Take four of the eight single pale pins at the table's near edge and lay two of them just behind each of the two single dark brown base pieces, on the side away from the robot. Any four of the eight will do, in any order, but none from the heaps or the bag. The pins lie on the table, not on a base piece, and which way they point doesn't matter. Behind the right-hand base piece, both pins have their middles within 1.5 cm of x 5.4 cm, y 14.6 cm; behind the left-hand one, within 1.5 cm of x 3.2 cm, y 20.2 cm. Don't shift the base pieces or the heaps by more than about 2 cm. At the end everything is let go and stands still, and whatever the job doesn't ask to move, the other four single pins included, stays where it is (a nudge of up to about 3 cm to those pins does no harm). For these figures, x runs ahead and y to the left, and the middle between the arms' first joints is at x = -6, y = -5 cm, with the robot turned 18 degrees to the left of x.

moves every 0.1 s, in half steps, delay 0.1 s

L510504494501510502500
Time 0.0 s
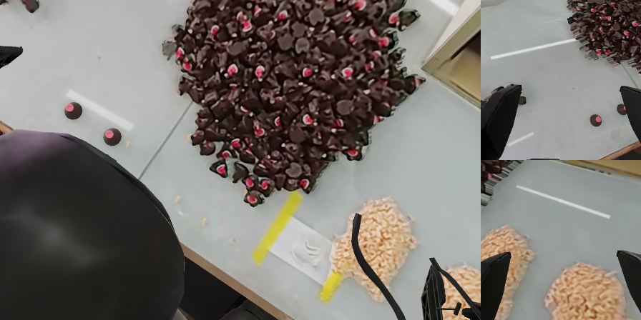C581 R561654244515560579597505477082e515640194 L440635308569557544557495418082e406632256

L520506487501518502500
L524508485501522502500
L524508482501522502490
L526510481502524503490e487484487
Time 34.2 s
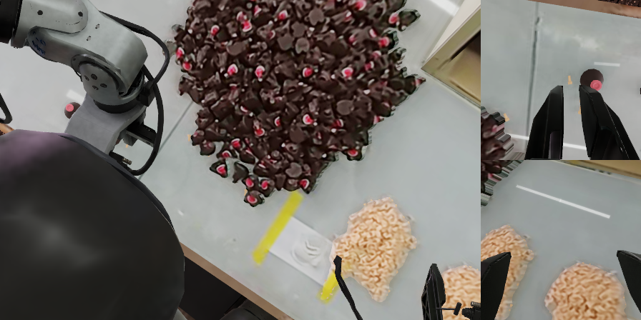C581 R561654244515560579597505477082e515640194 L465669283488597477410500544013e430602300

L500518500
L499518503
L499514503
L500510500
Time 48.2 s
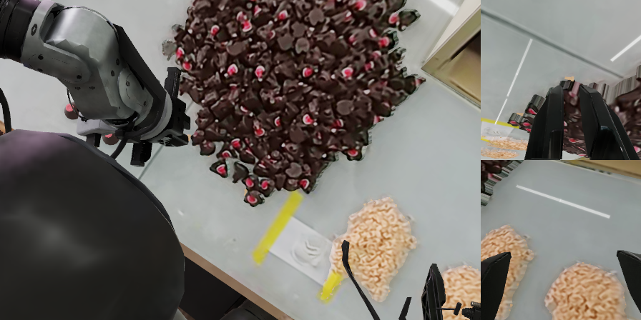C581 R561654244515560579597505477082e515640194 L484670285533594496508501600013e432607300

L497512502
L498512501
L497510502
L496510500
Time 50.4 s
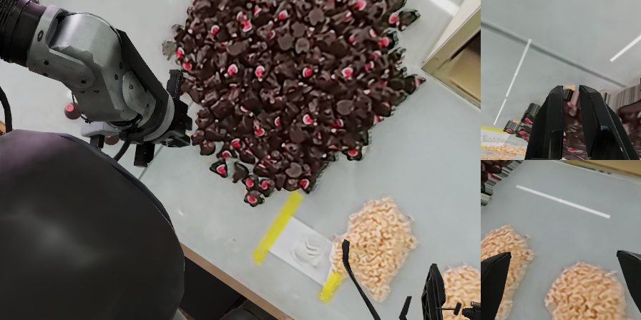C581 R561654244515560579597505477082e515640194 L485672285533594497508501600013e433609300

hold
hold
hold
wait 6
L499500498500500500493
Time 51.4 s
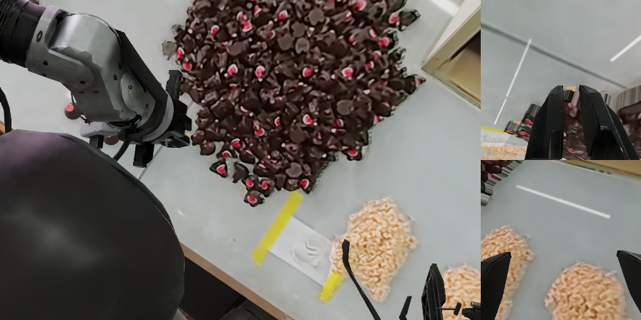C581 R561654244515560579597505477082e515640194 L484672285533594497508501600013e432609300

L499500498500500500493
hold
hold
hold
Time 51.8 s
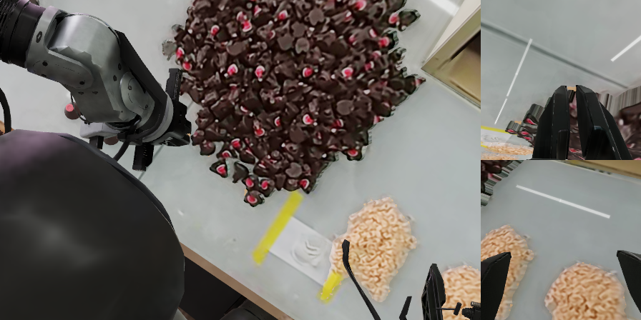C581 R561654244515560579597505477082e515640194 L484672285533594496508501600007e432609300

hold
L498494501
L496490500
L493476500
L494462502
L498468501
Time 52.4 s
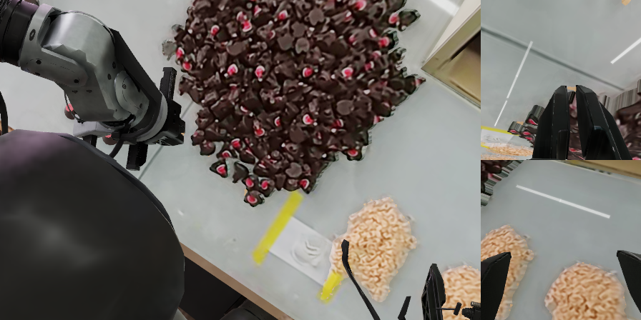C581 R561654244515560579597505477082e515640194 L482671285532595497508501600007e431608300

L503482498
L508492497
L508492502
L508492502
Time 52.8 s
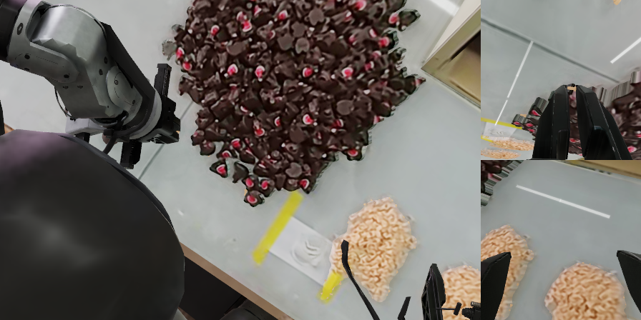C581 R561654244515560579597505477082e515640194 L481668285531595496508501600007e430606299

L509492504
L506496501
L504498502
hold
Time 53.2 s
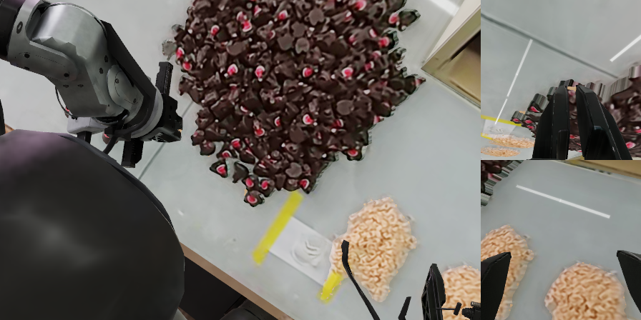C581 R561654244515560579597505477082e515640194 L482668285533595497508501600007e430605299

hold
L492496505499488506500
L480494513498476511500
L478494509496474512500
L473498510495476510500
L471498511495478510500
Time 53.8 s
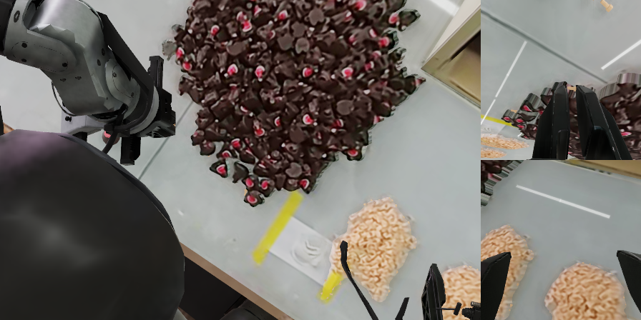C581 R561654244515560579597505477082e515640194 L480666287529596499497502600007e429604299

L466498514496476512500
L475500509495482510500
L472502508495482510500
L469504510496482509500
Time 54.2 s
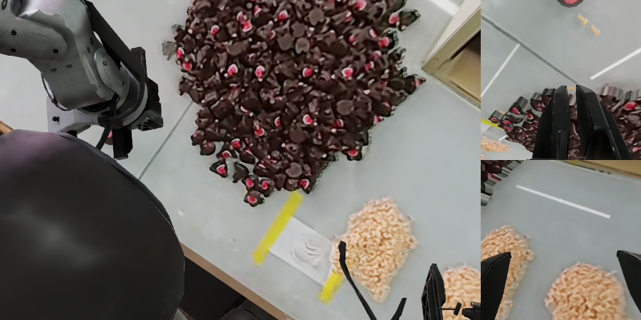C581 R561654244515560579597505477082e515640194 L476666289524597500485504599007e427602298

L464504514498480511500
L464504514495480510500
L472504508494484509500
L469504508494484509500
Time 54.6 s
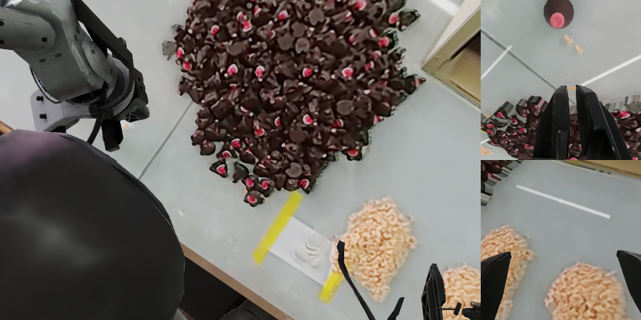C581 R561654244515560579597505477082e515640194 L471665292520598502474503597007e424601297

L468506506495484510500
L463506512495482510500
L461506510495482510500
L468504509496484509500
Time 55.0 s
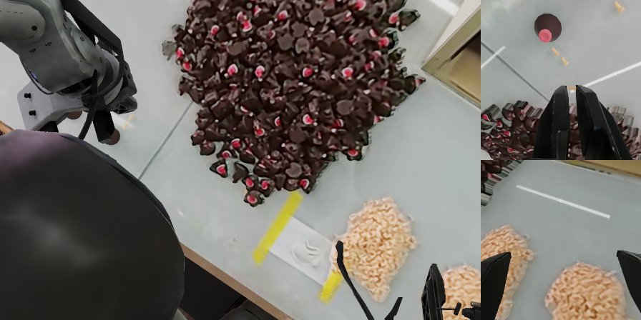C581 R561654244515560579597505477082e515640194 L467665294516599502465504594007e422599296

L470506505495484510500
L469506508495484510500
L466506510495482510500
L468506509495482510500
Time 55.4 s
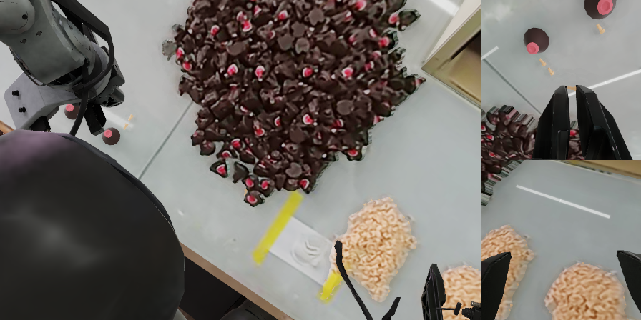C581 R561654244515560579597505477082e515640194 L463665296512599502457504590007e420598294

L470508505495484510500
L478506502495488508500
L479510501495488508500
L479512501495486508500
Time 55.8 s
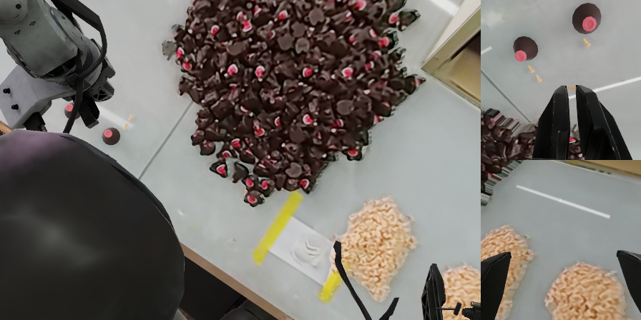C581 R561654244515560579597505477082e515640194 L459666297508600501450503586007e419597294

L479514501496484509500
L482512502495486508500
L482512502495486508500
L484512501495488508500
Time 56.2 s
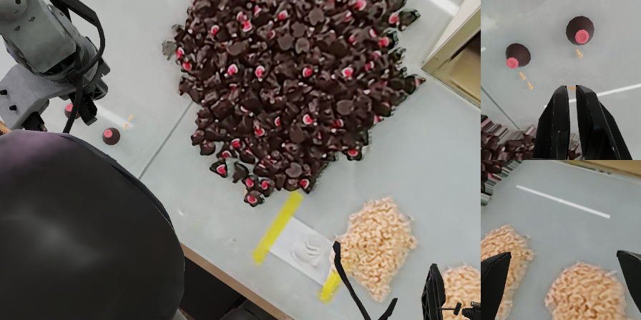C581 R561654244515560579597505477082e515640194 L457667298504600500444502583007e419598294

L486512500495488508500
L489508498496492505500
L489508498496492505500
L491510496497492507500
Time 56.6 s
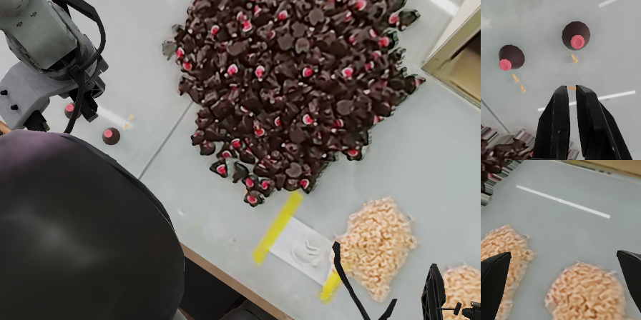C581 R561654244515560579597505477082e515640194 L456668299502600499440502580007e419598294

L489512498497490507500
L491512496497490507500
L490512499497488507500
L491512496495488508500
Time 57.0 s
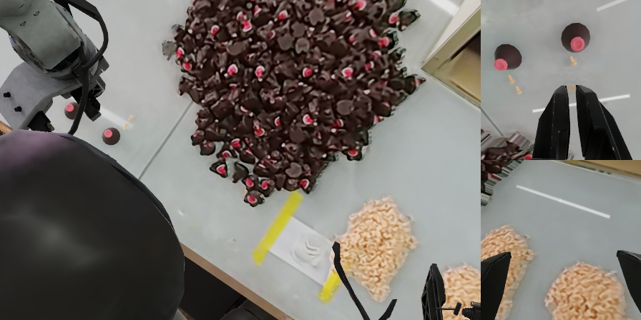C581 R561654244515560579597505477082e515640194 L455669299500600499436501577007e420599294

L491514496494488506500
L491512496496492505500
L491510496498494504500
L493510497
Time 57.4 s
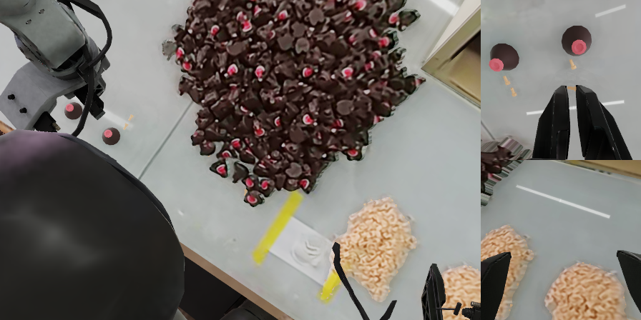C581 R561654244515560579597505477082e515640194 L455671299498600498432500573007e420600295

L492512495
L493510497
L492508498
L492506498
